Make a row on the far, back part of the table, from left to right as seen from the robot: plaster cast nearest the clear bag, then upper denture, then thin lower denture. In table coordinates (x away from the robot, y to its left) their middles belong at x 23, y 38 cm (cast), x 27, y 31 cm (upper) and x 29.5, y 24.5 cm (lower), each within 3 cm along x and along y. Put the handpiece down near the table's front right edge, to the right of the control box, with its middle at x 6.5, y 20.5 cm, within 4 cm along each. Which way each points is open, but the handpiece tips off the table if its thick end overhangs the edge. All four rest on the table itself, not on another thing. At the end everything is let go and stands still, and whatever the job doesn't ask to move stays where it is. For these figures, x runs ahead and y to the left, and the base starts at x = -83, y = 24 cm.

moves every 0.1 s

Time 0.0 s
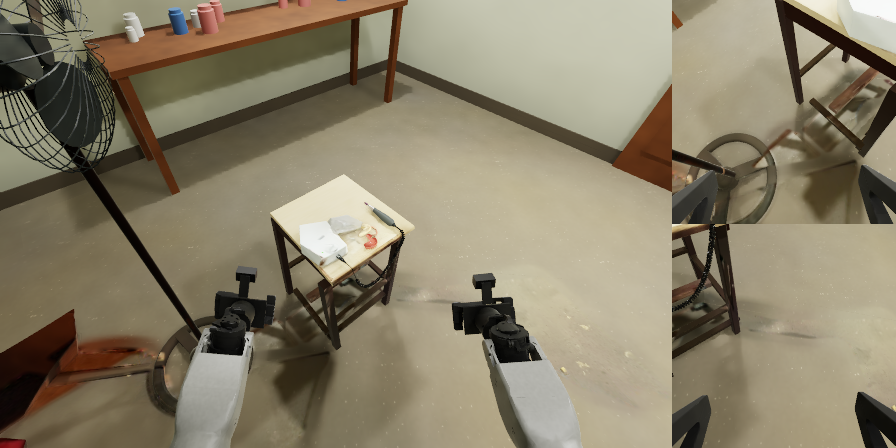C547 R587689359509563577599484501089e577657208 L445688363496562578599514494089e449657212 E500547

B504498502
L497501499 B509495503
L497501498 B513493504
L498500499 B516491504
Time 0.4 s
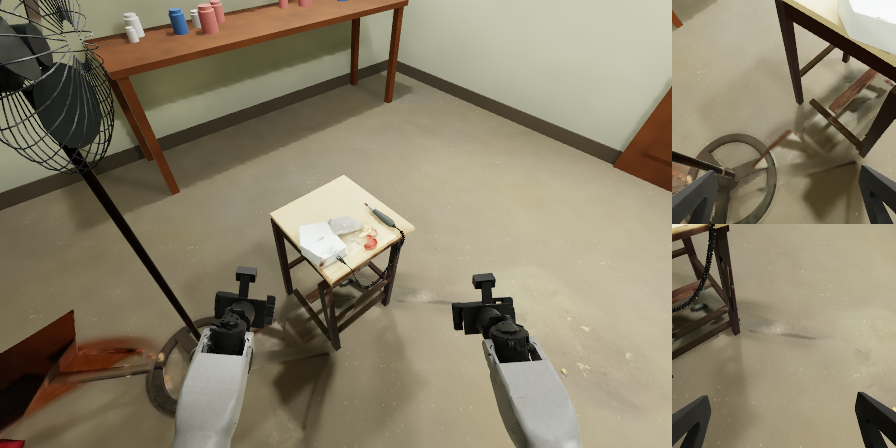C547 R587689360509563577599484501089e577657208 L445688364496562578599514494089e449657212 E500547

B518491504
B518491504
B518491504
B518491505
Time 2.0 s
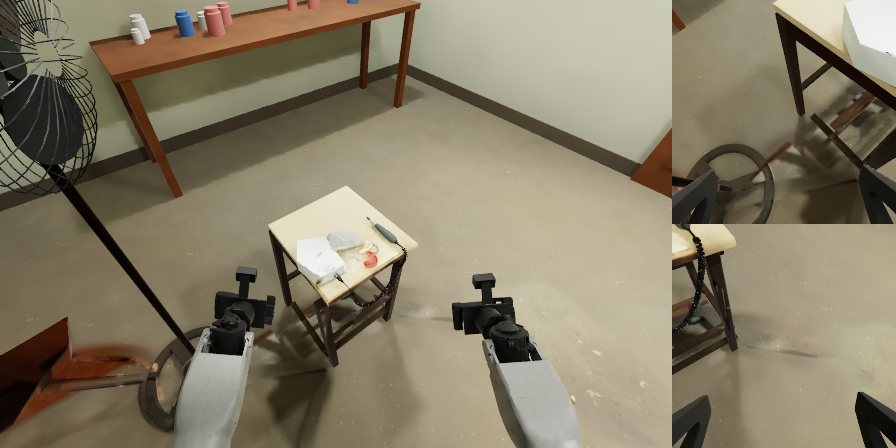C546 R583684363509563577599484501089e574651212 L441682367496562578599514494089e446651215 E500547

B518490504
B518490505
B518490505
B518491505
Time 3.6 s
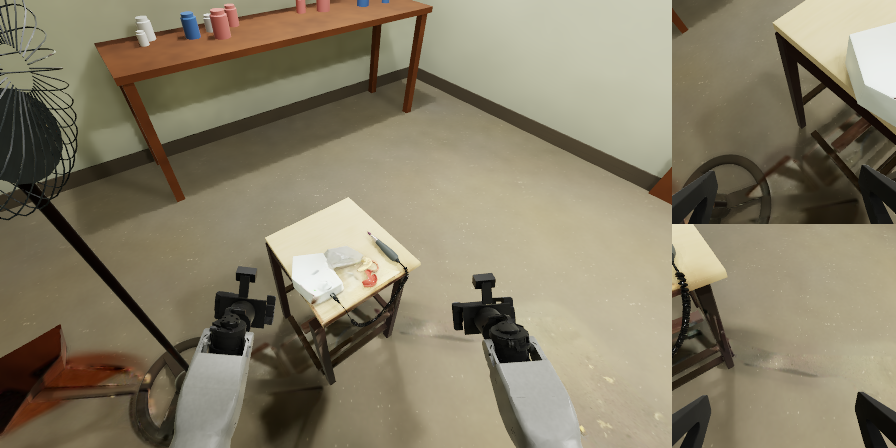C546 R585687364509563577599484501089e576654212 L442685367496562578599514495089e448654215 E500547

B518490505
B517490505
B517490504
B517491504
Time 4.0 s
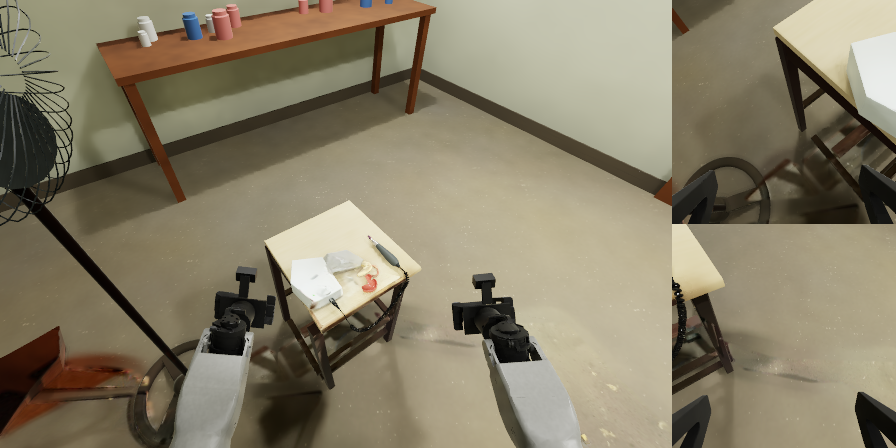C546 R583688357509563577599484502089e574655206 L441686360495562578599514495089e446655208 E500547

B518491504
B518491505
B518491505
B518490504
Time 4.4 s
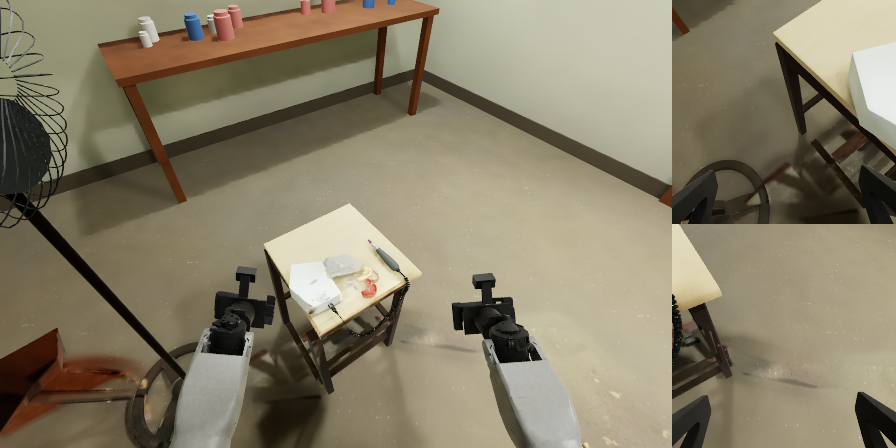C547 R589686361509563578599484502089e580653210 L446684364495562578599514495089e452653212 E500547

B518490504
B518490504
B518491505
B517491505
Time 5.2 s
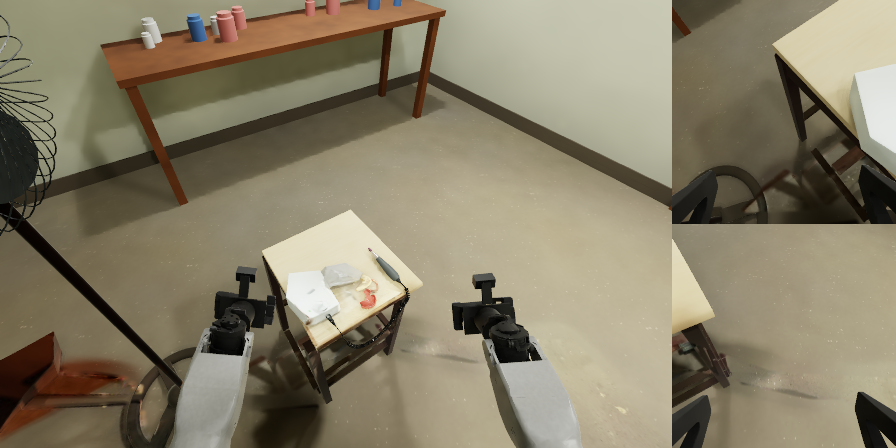C546 R586686362508563578599484502089e578653210 L443684364495562578599514496089e450654212 E500547

B518490504
B518491505
B518491505
B518491505
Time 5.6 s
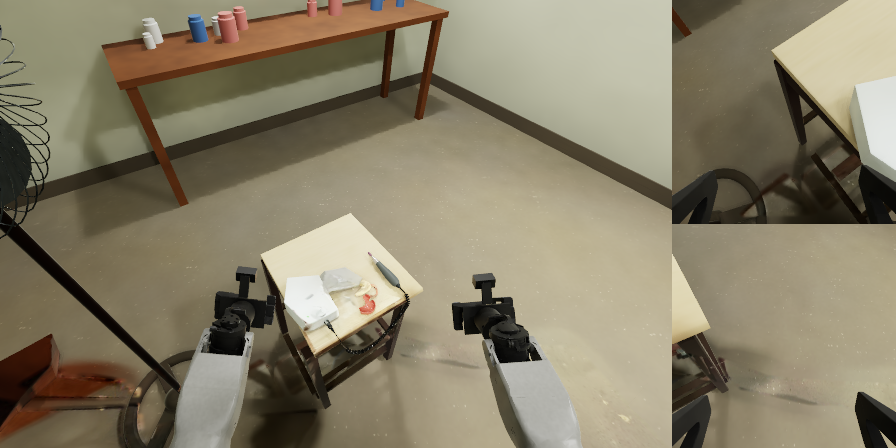C546 R592681366507563578599484504089e587649215 L450680366494562578599514497089e459649214 E500547

B518491505
B518490504
B517490504
B517490504
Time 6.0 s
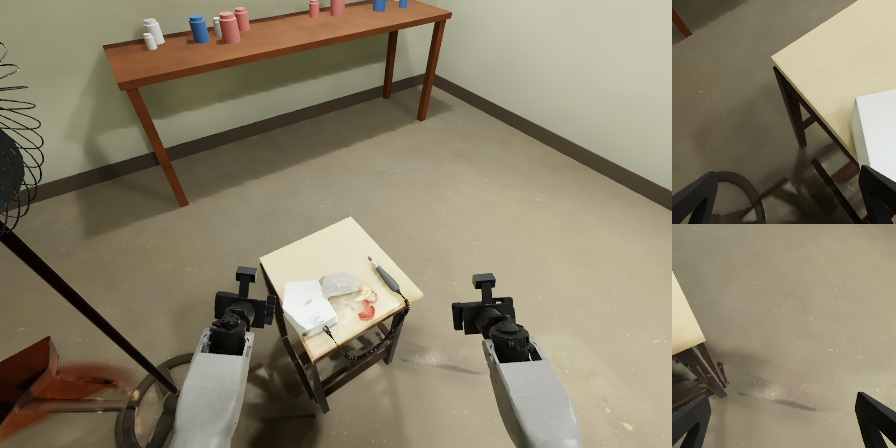C548 R590690355509563578599484502089e582658203 L448689357495562578599514495089e453658206 E500547

B517491504
B518491505
B518491505
B518491505
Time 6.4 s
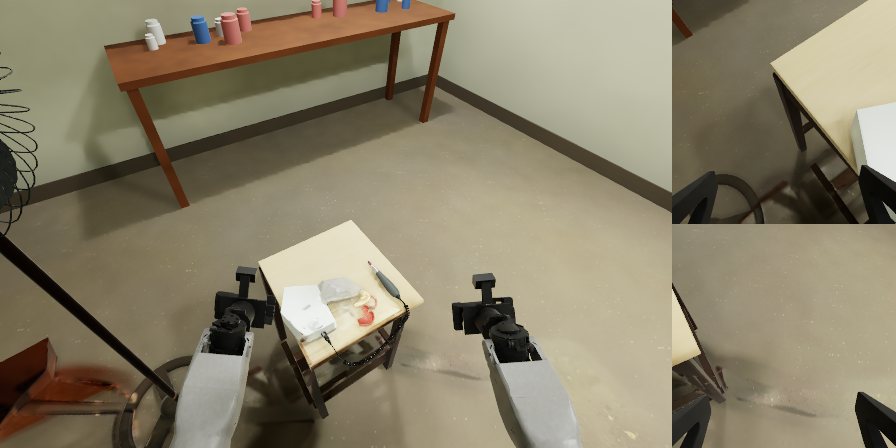C546 R587686360509563577599484501089e578653209 L445684363496562578599514495089e450653212 E500547

B518490505
B517490504
B517490504
B517490504
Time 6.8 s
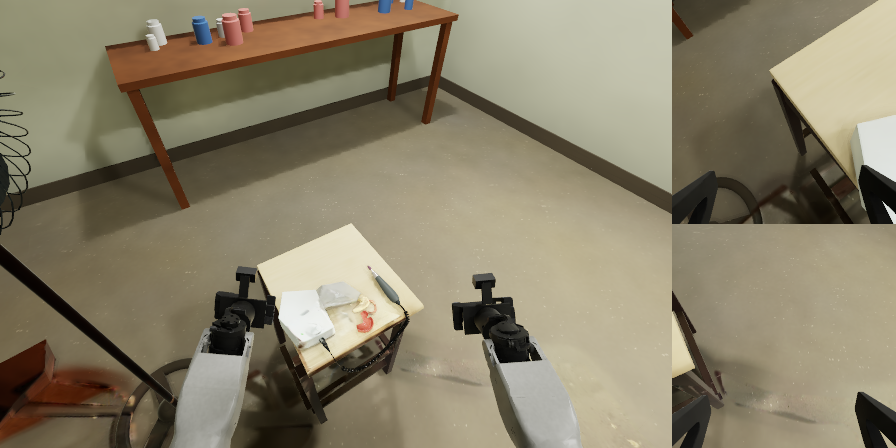C546 R589686361509563578599484502089e581653209 L447684363495562578599514495089e453653211 E500547

B518491505
B518491505
B518491505
B518491505
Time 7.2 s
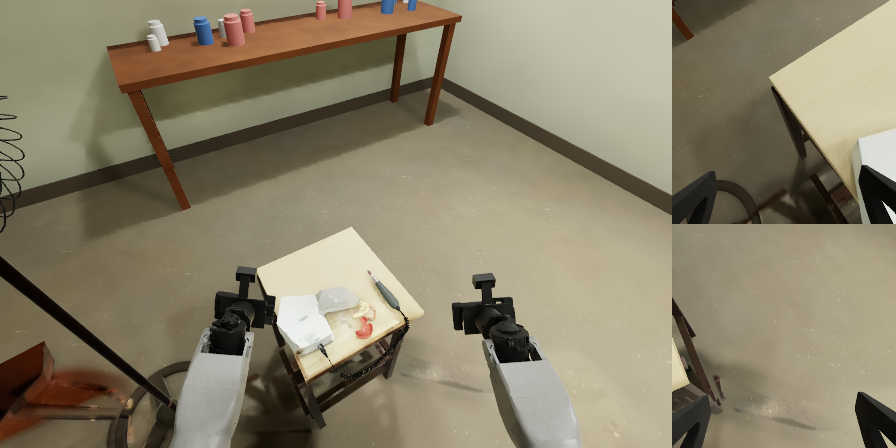C546 R584689360509563577599484501089e575656209 L442687364496562578599514495089e447656212 E500547

B518490504
B518490504
B518490504
B517490504
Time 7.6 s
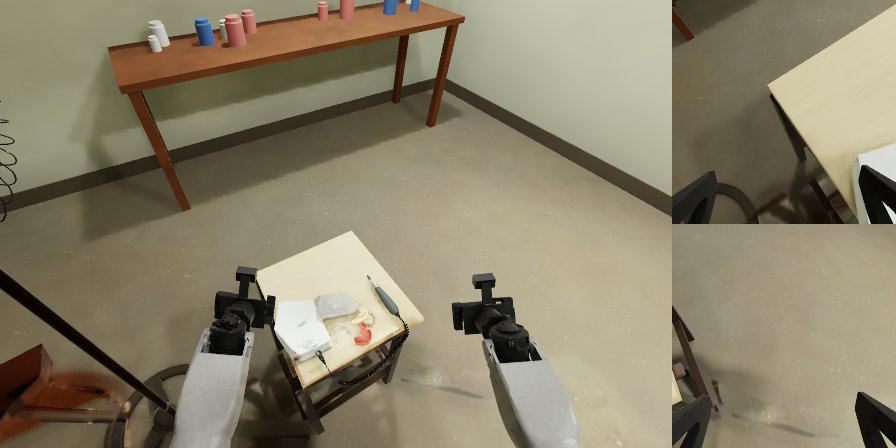C546 R589687361509563577599484501089e580655209 L446686364496562578599514495089e451655212 E500547

B517491505
B517491505
B517491505
B518491504
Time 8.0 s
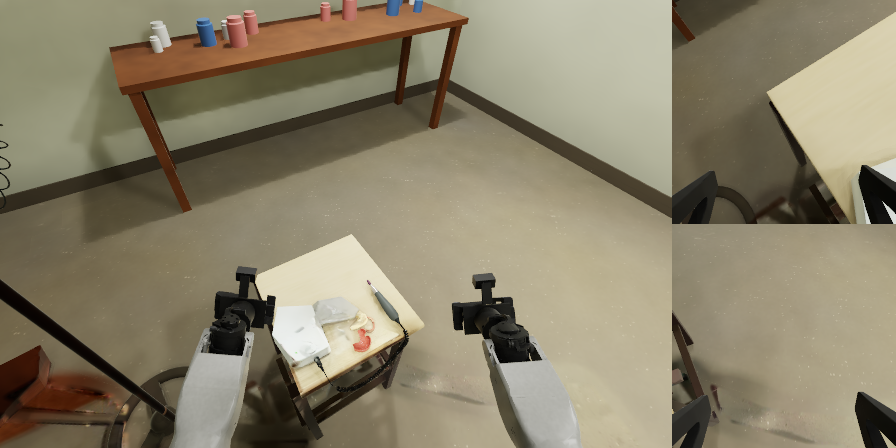C546 R585685360509563577599484502089e576653209 L442684363495562578599514495089e448653211 E500547

B518490504
B518490504
B518490505
B518490505
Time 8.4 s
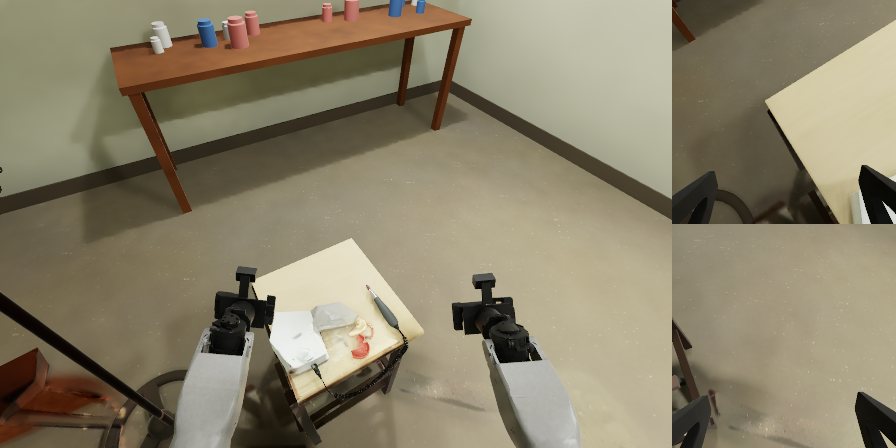C546 R590685359508563578599484502089e582653207 L448684361495562578599514496089e454653209 E500547

B518491505
B517491505
B517491504
B517491504
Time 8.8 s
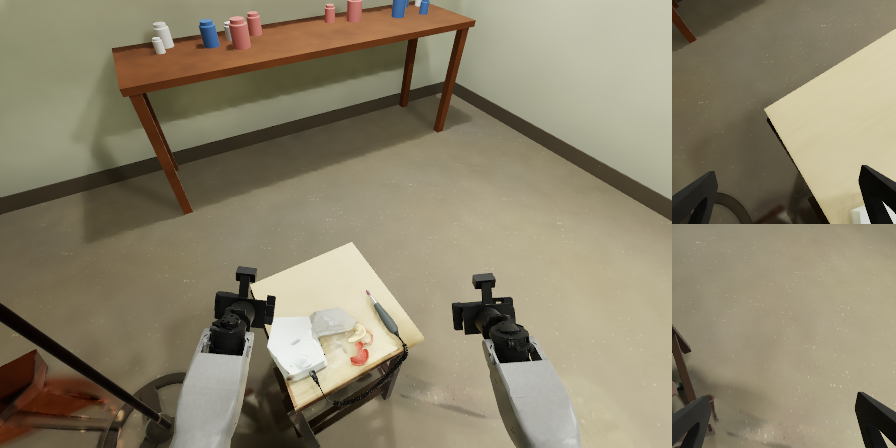C547 R587690359509563578599484502089e579657207 L445688361495562578599514495089e451657210 E500547

B517490504
B518490505
B518490505
B518490505
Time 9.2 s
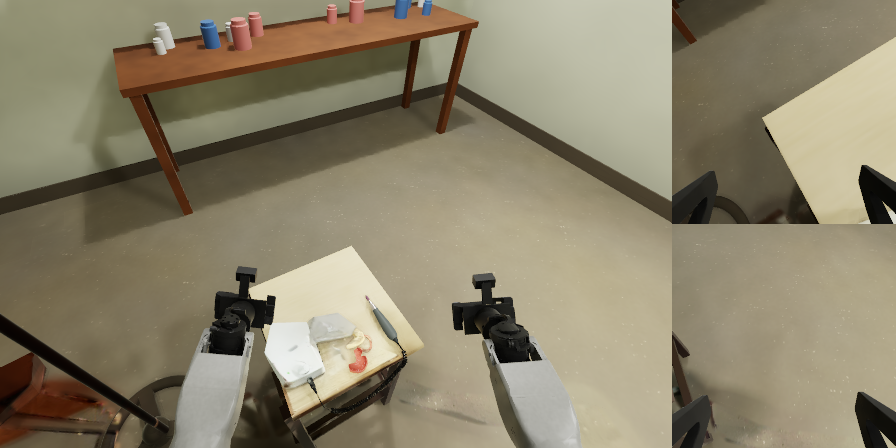C546 R588686364509563578599484502089e580654212 L446685366495562578599514495089e451654214 E500547

B518491505
B518491504
B517491504
B517491504
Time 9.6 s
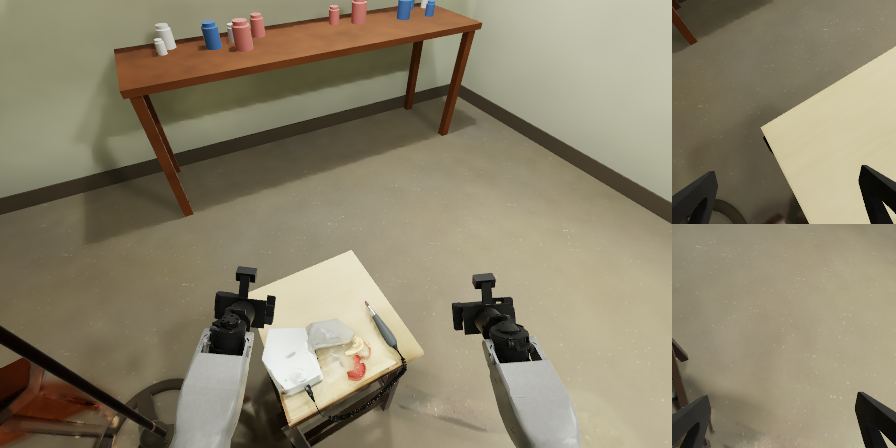C547 R590692359509563578599484502089e582659208 L448690362495562578599514495089e454659210 E500547

B517490505
B517490505
B518490505
B518490504
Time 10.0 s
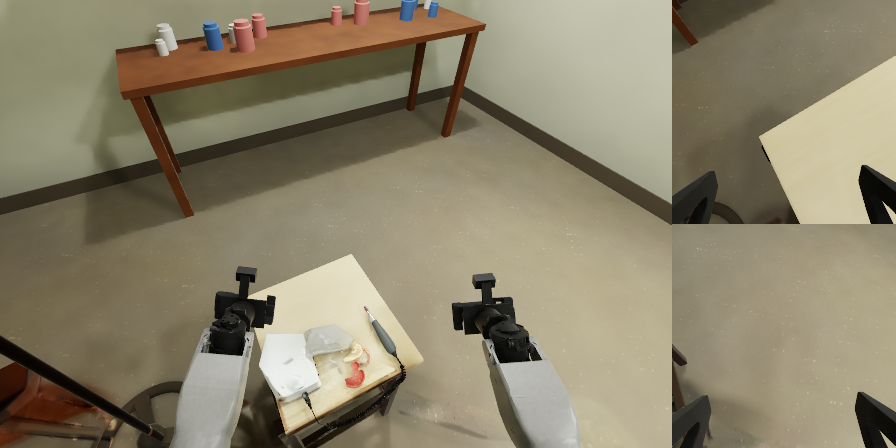C546 R588687361508563578599484502089e580654209 L446685363495562578599514495089e452654211 E500547

B513493503
B509495502
B505497501
hold
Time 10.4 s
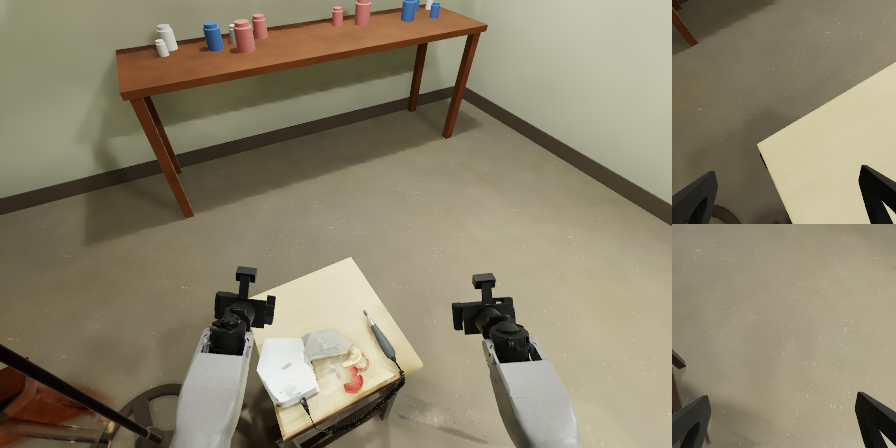C546 R585687361509563577599484502089e577654210 L443685364495562578599514495089e448654212 E500547

hold
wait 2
L507501495497508500500
L515502491495516501500
L518501486493524503500
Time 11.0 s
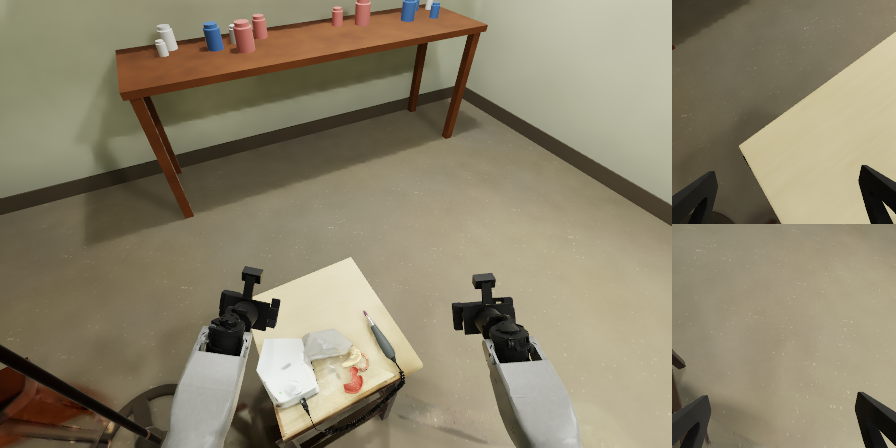C546 R585687361509563577599484502089e577654210 L448685362507565576597513480089e441653212 E500547

L518501482491529504500
L522502479490533506500e425478512
L526502478489537507500e422472521
L528501477489540509500e422466532
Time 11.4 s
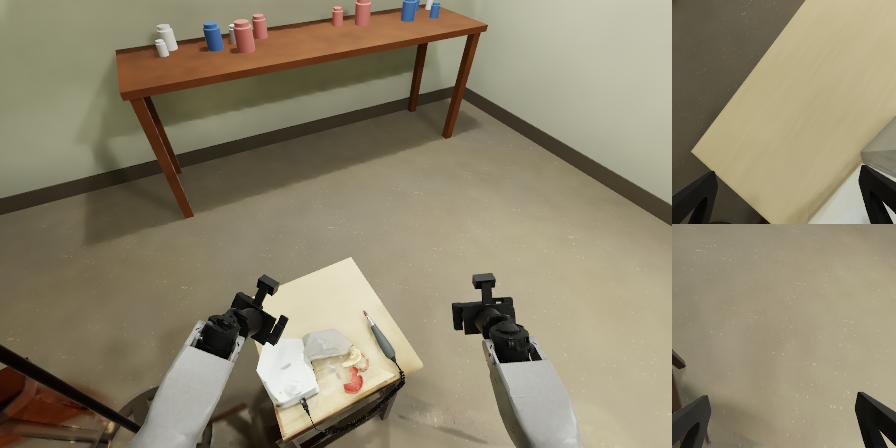C546 R585687361509563577599484502089e577654210 L458688355528574561584511447089e421647215 E500547

L529499477489543510500e424462541
L529500475489545513500e430458549
L529501473489547514500e439458554
L526501474491547516500e451459557
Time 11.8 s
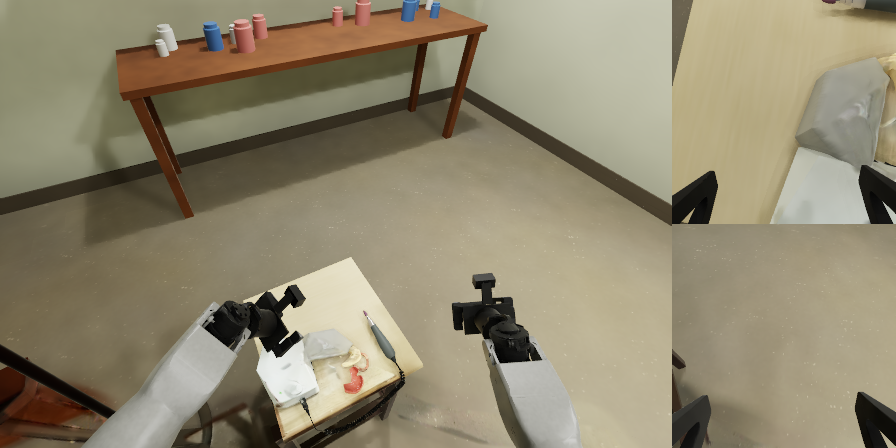C546 R585687361509563577599484502089e577654210 L472688346544582536552510415089e405638226 E500547

L524500477493546516500e464463558
L524499479494545517495e477468557
L527499478495545517495e487472556
L529499478497546518500e496476556
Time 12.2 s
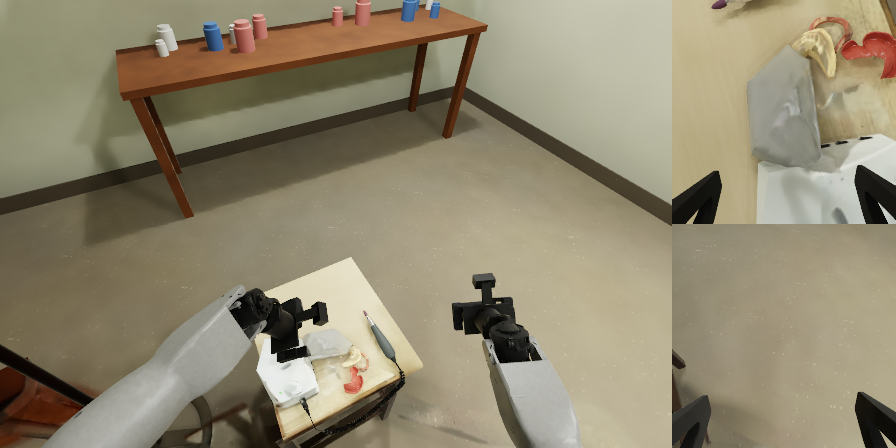C546 R585687361509563577599484502089e577654210 L481690338542590512509509401084e398630241 E500547

L531499479499546518500e504480554
L531498480501546518500e510483552
L533497482502545517500e516487549
L535497484504544516500e520490544
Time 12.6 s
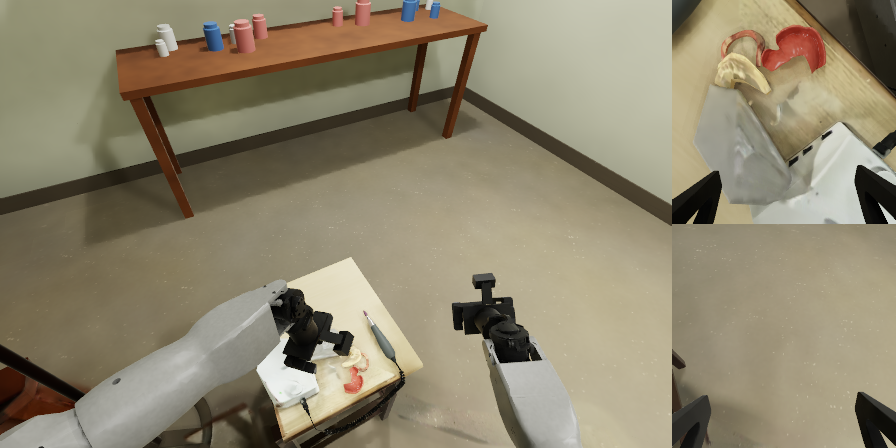C546 R585687361509563577599484502089e577654210 L490692329524597494458504409084e401626255 E500547

L539496485506542513500e524493540
L538495487507537510496
L535494488507532508500
L529498490507527507500
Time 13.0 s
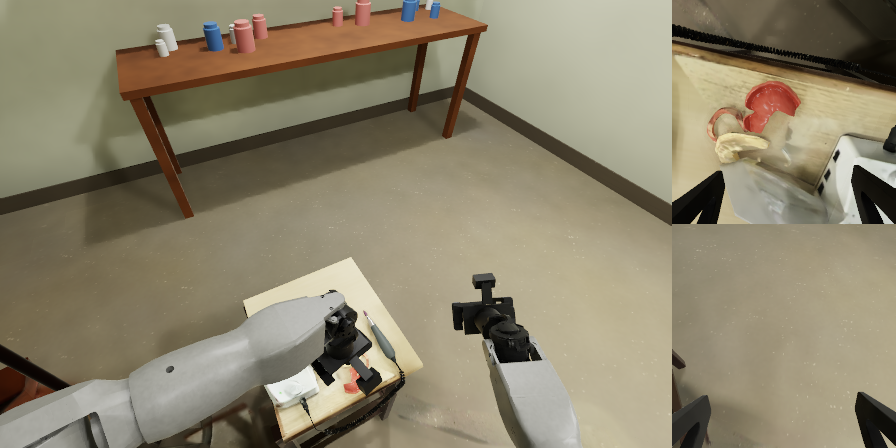C546 R585687361509563577599484502089e577654210 L503692321505600494419501441080e409624266 E500547

L527501490507525506500
L520507492505517504500
L513512496503510502500
L505515500501504501500e505499505
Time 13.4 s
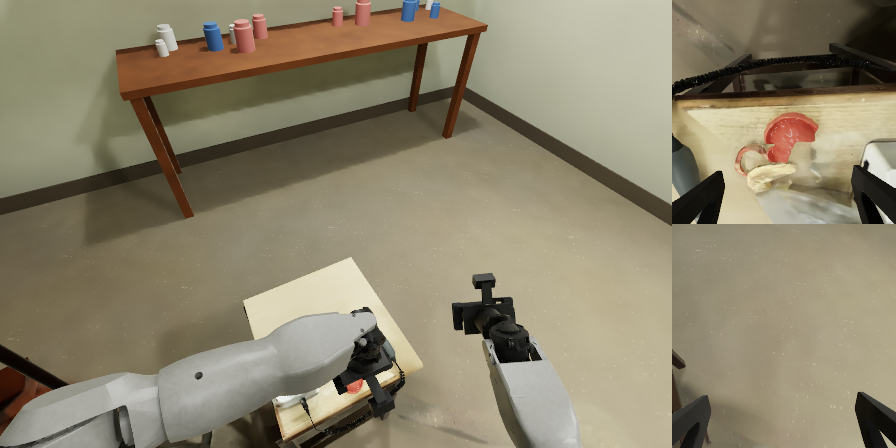C546 R585687361509563577599484502089e577654210 L511696318500600500408499460080e414625270 E500547

L500515502e503499504
L498507503
L499502502
hold
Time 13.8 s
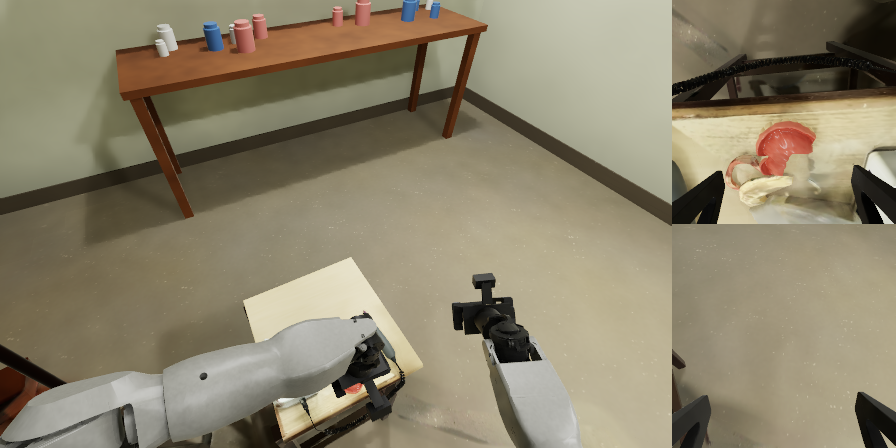C546 R585687361509563577599484502089e577654210 L510700317498600499408498461080e414625270 E500547

hold
L498515506500499500492
L496531511500498499492
L496529507
L498519499
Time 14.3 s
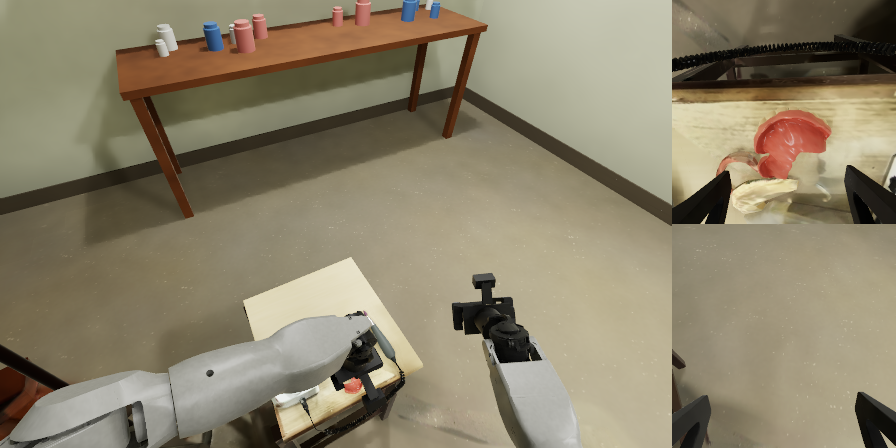C546 R585687361509563577599484502089e577654210 L508707323499600501409500458071e416626270 E500547

L502513495
L503512497
L501512497
L501511496
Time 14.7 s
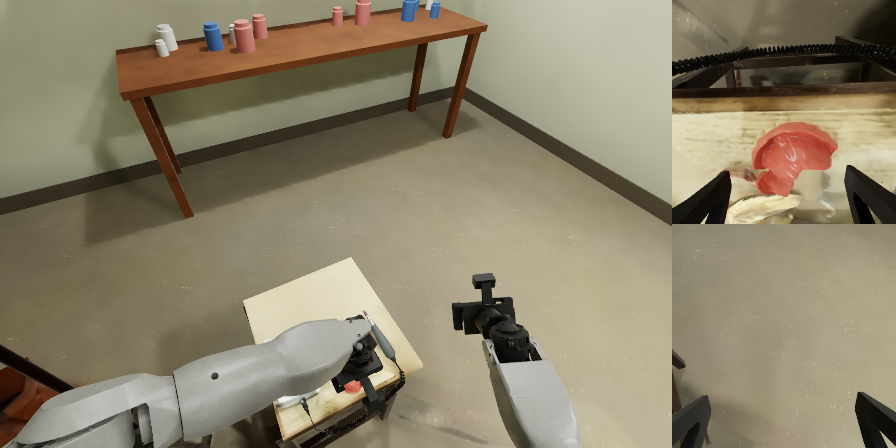C546 R585687361509563577599484502089e577654210 L508710323500600501409500458071e417627270 E500547

L501509496
L501508496
L501505497500501501468
L501503497500501501468
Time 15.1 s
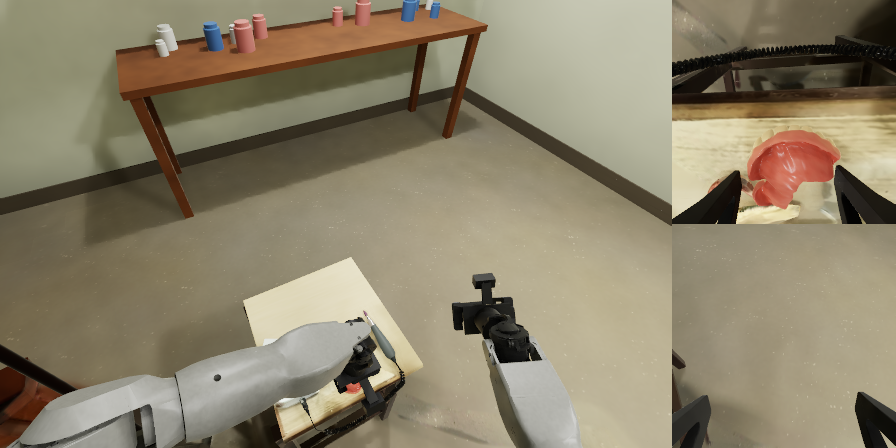C546 R585687361509563577599484502089e577654210 L508712323499600501409500458055e418627269 E500547

L502502497500500500481
L502502497500500500489
L501502497499500500489
L501502497499500500489
L501493498
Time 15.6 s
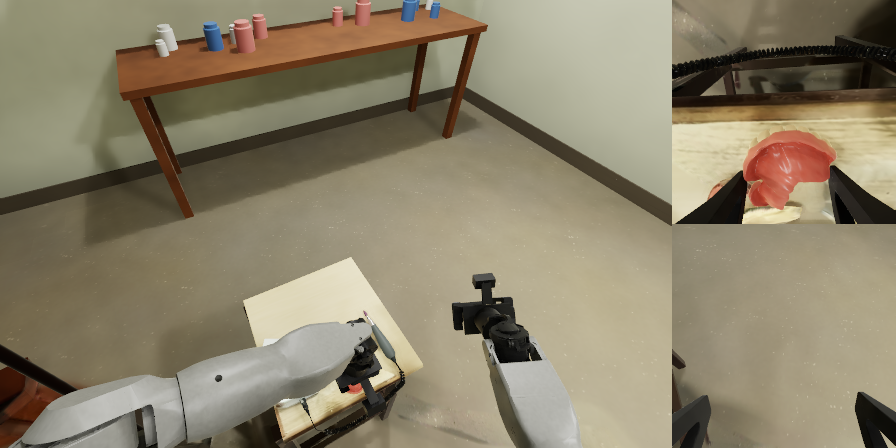C546 R585687361509563577599484502089e577654210 L509712322499600501409499458052e418627269 E500547

L500485498
L499480499
L499478501
L496486504
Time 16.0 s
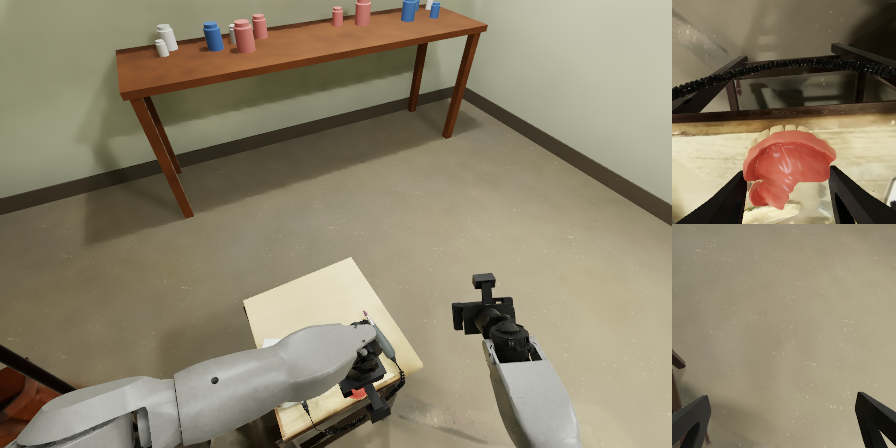C546 R585687361509563577599484502089e577654210 L510708318499600499408499460052e417627269 E500547

L496492506
L497495506
L497497504
L497497504
L498497504
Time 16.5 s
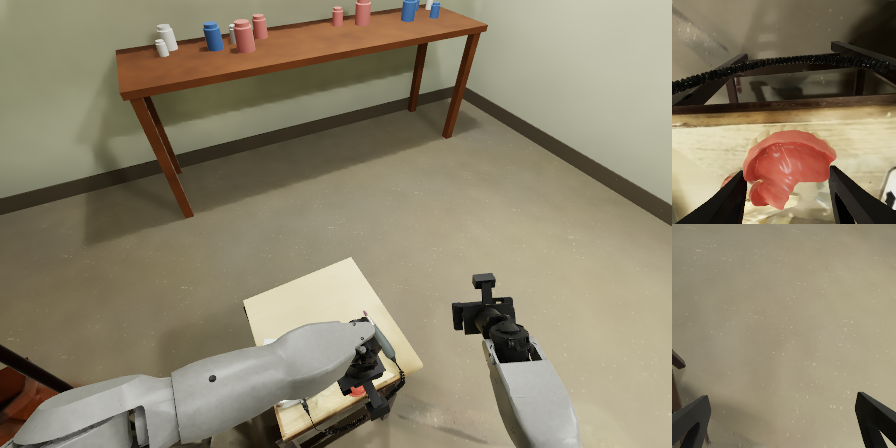C546 R585687361509563577599484502089e577654210 L510707319499600499408499460052e416626270 E500547

L499497504
L499498503
hold
hold
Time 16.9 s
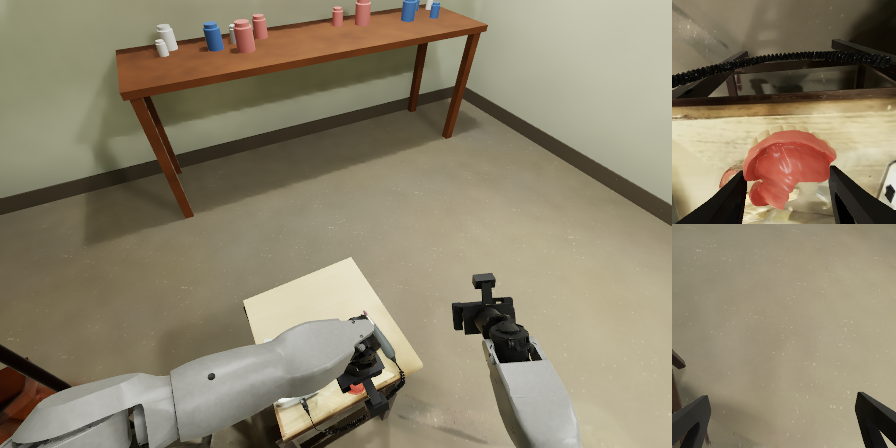C546 R585687361509563577599484502089e577654210 L509706320499600500409499459052e416626270 E500547

hold
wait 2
L500494504
L499487508
L496485528
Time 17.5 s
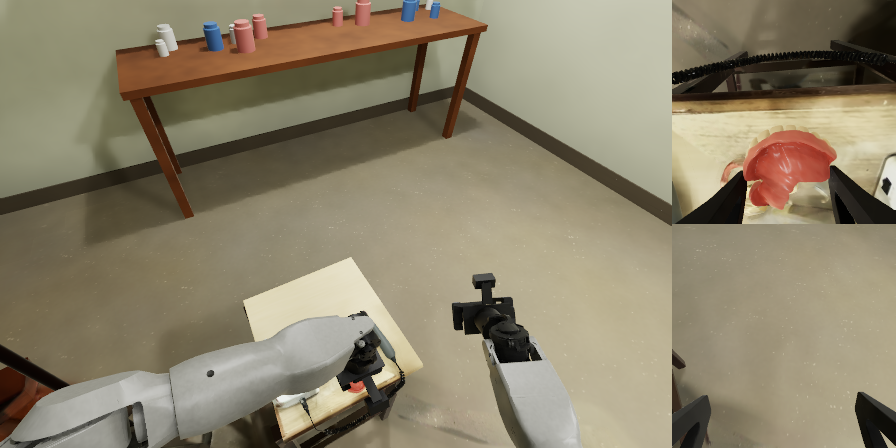C546 R585687361509563577599484502089e577654210 L509704322499600499409499459052e417625271 E500547

L494487545
L491493561
L494496565
L497497565
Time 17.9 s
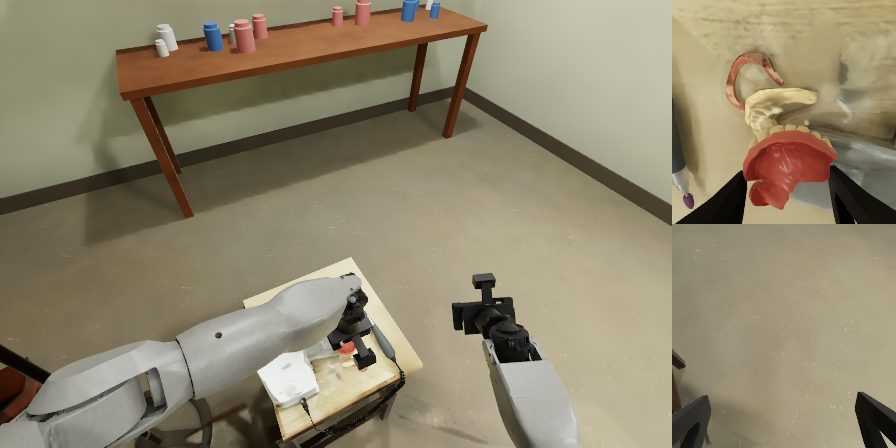C546 R585687361509563577599484502089e577654210 L504702344498600499409498459052e422621279 E500547

L497497564
L496497565
L496497565
L498502558
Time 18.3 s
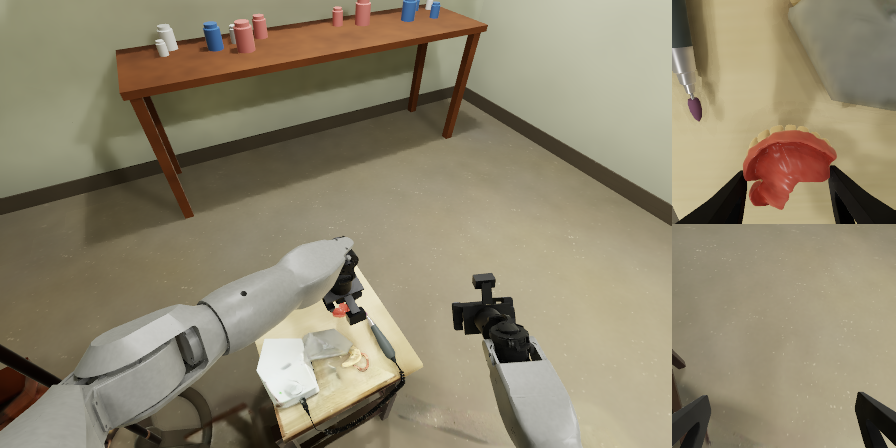C546 R585687361509563577599484502089e577654210 L500702369498600499409498458052e434616289 E500547

L500507550
L503517529
L504524513
L505523503
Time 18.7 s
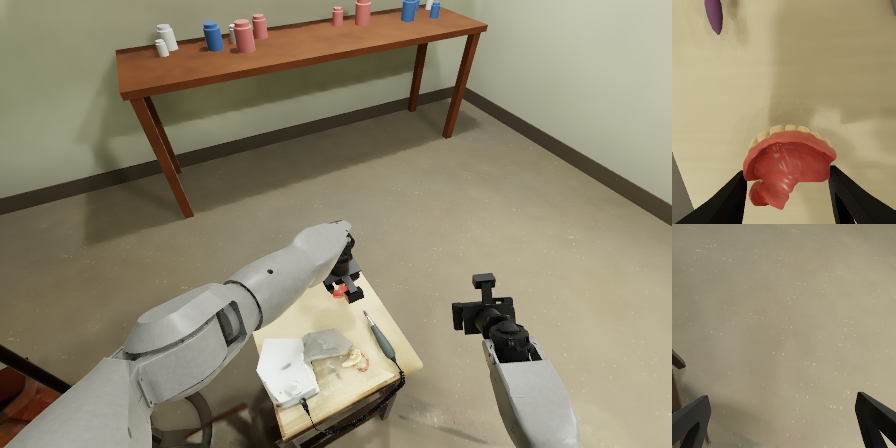C546 R585687361509563577599484502089e577654210 L500706383500600501410500457052e447614294 E500547

L503521497
L503514496
L502510497
L501507496500501501515
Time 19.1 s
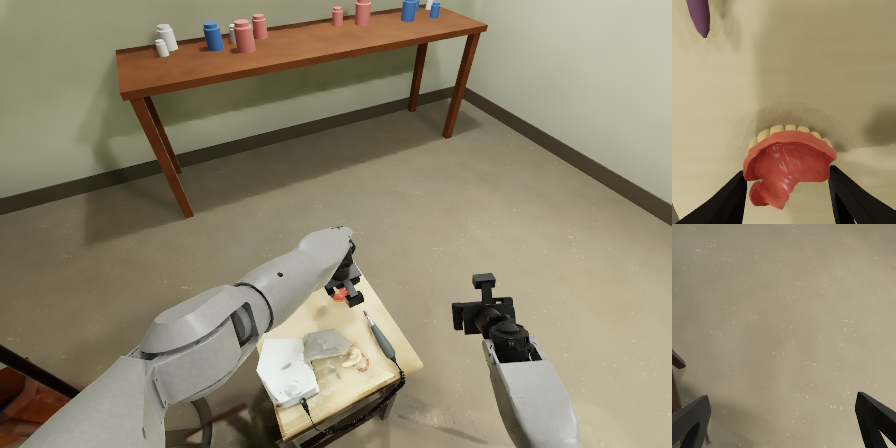C546 R585687361509563577599484502089e577654210 L501710383500600501410500457052e451614294 E500547

L501505496500501501515
L501505496500501500512
L501504496
L501504496
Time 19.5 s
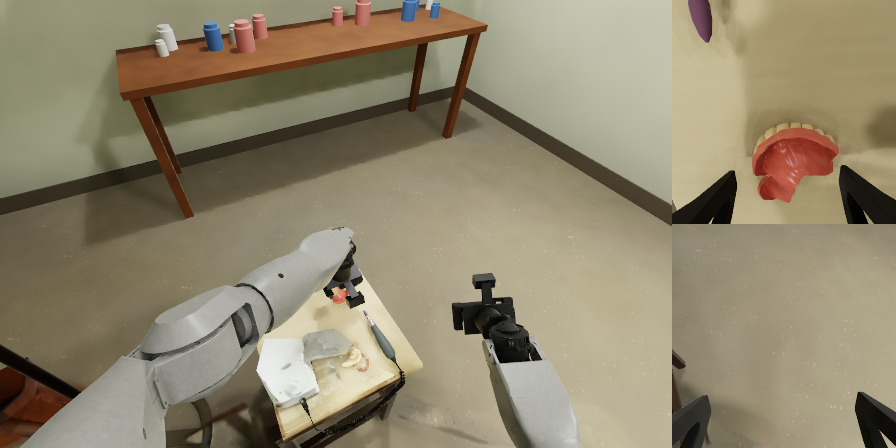C546 R585687361509563577599484502089e577654210 L501711382500600501409500458065e451614294 E500547

L501504496
L500503497
L500502499
hold
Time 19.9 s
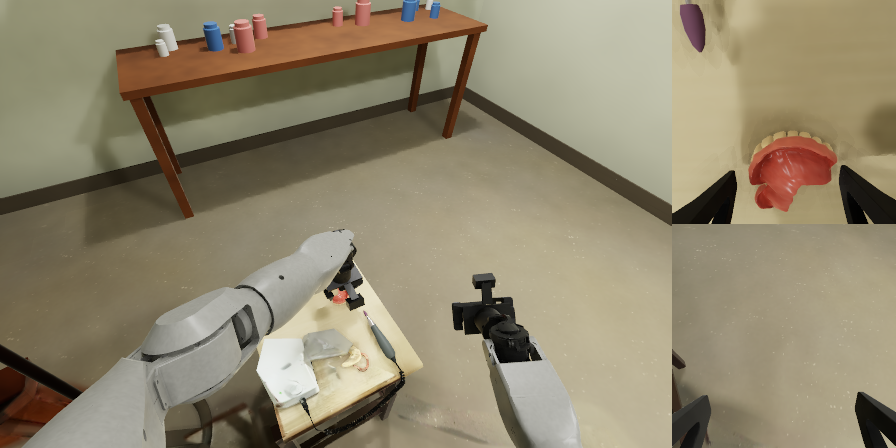C546 R585687361509563577599484502089e577654210 L501712382500600501409500458065e451615294 E500547

hold
hold
hold
L500490500
L500481500
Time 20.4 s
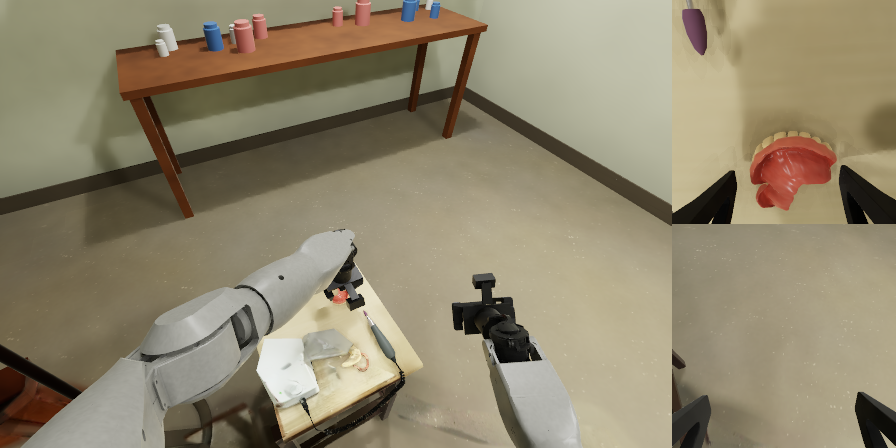C546 R585687361509563577599484502089e577654210 L502710381499600500409499460065e449615294 E500547

L502472498500499500500
L499468496500496500500
L502474481500489500500
L507482466500483499500
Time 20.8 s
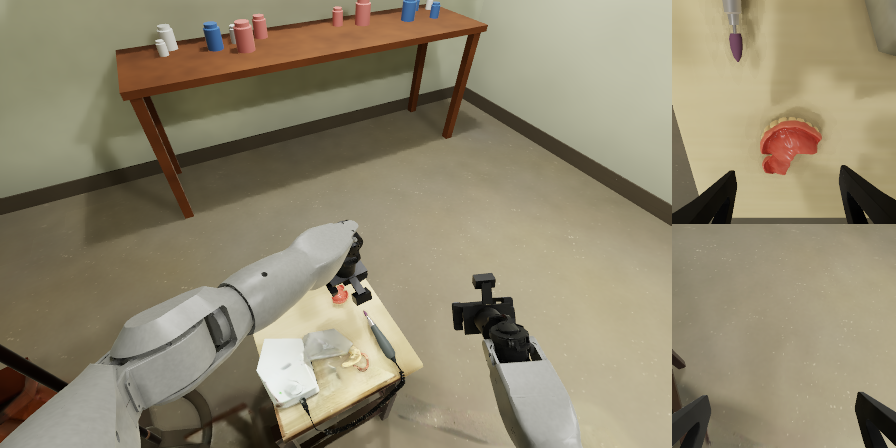C546 R585687361509563577599484502089e577654210 L504698377498600502414499450065e441615292 E500547

L513495448500478499500
L515506435499475500500
L517509429498474499500
L517506433498474499500
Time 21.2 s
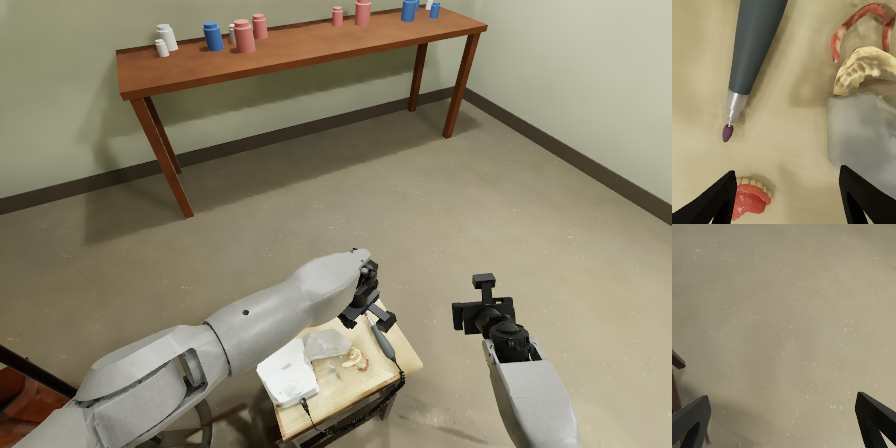C546 R585687361509563577599484502089e577654210 L511699353498600501437499422065e432623282 E500547

L515504441499476499500
L513504449499478500500
L508511465499486500500
L505516480500492499500
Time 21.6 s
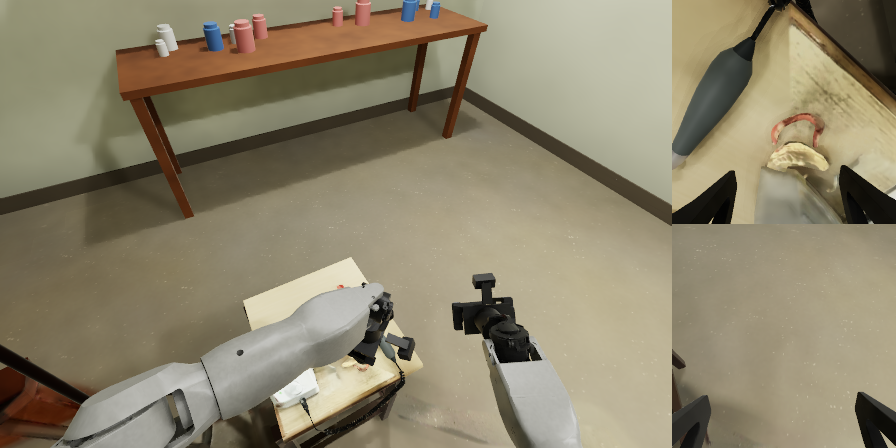C546 R585687361509563577599484502089e577654210 L516702335499600499459499409065e429630272 E500547

L501516493500496500500
L499514497
L499508501
L502502501
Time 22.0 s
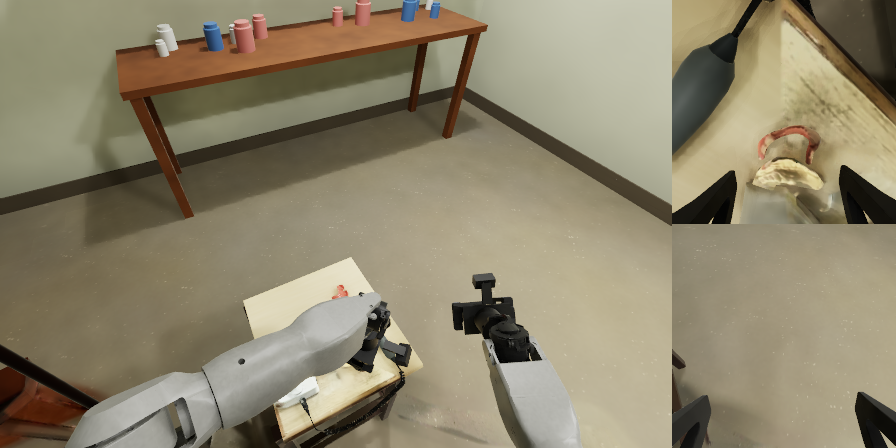C546 R585687361509563577599484502089e577654210 L514707334498600499462498408065e430632270 E500547

L502499501
L502499501
L501499501
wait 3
L500506500500501499500
L500513499501502499500
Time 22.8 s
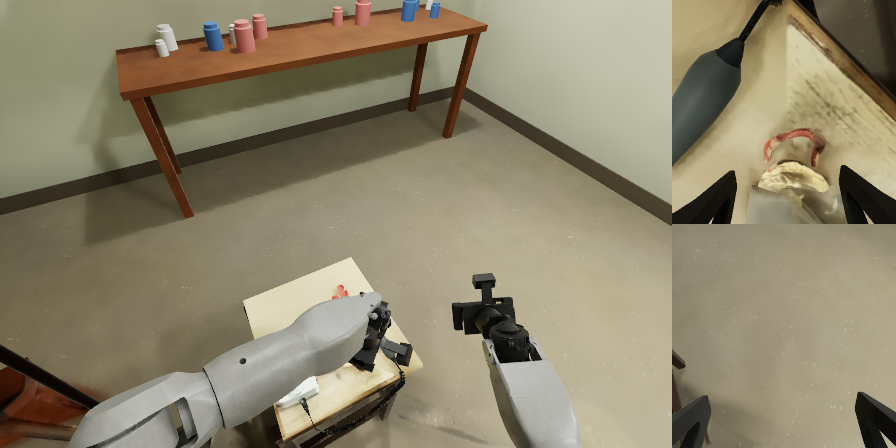C546 R585687361509563577599484502089e577654210 L515708335499600500461500408065e430632270 E500547

L500516497
L500515494
L501512496
L501509497
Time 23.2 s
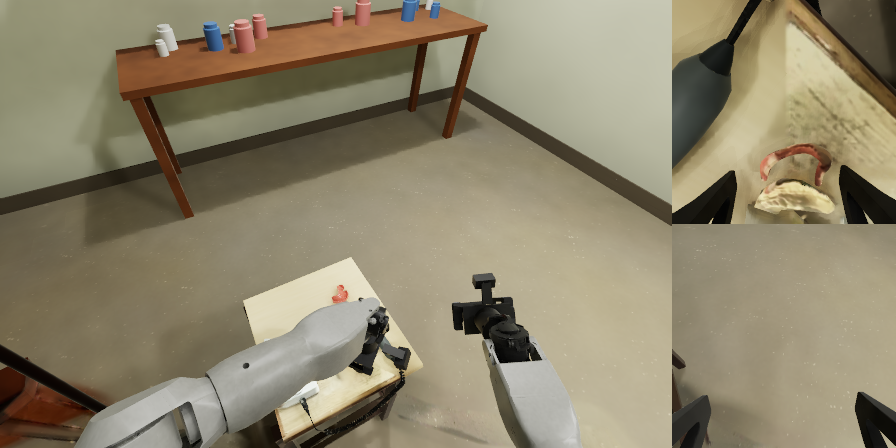C546 R585687361509563577599484502089e577654210 L515712335499600500460500408065e432634269 E500547

L500508498
L500507497
L500505497499500500467
L500502497499500500467
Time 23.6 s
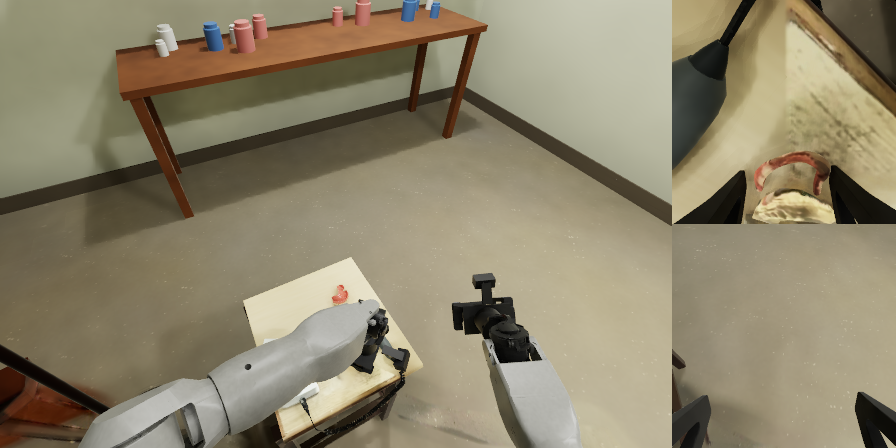C546 R585687361509563577599484502089e577654210 L515714335499600500460500408049e432634268 E500547

L501501498499500500480
L500501498499500500488
L500501498500501500488
L500501499500501500488
L503499497
